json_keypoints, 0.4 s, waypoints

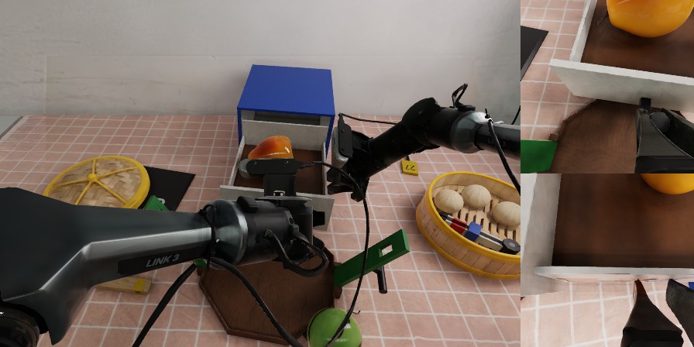R 483 -122 59, 21 54 -81, 98 -15 16, 27. L 369 1 90, 68 1 -73, 1 -100 0, 17. Camera 15 33 510, 74 -1 -67, -1 -100 1
{"right": {"points": [457.6, -187.4, 156.4, 460.3, -118.7, 55.3, 506.2, -125.5, 62.8]}, "left": {"points": [287.2, 0.7, 177.3, 369.5, -16.9, 89.9, 369.1, 19.8, 89.8]}}

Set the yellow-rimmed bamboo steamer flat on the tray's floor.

{"right": {"points": [435.2, -233.9, 180.9, 439.8, -167.4, 78.4, 485.5, -176.9, 85.2]}, "left": {"points": [287.4, 0.8, 177.3, 369.7, -12.5, 89.8, 369.4, 15.4, 89.8]}}
